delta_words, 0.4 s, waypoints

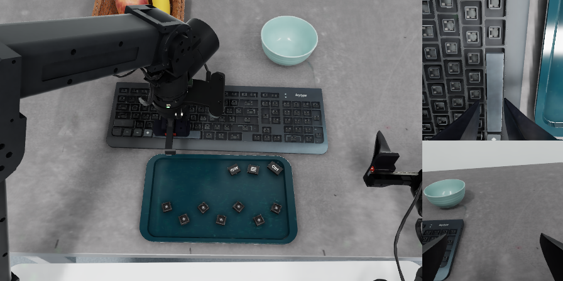R 307 496 275, -1 24 97, 100 7 -1, 88. L -68 588 353, -1 100 6, -3 6 -100, 20. Camera 623, 0 87 48, 100 0 0

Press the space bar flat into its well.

L down 1 near 2 tipnear 1 close 1
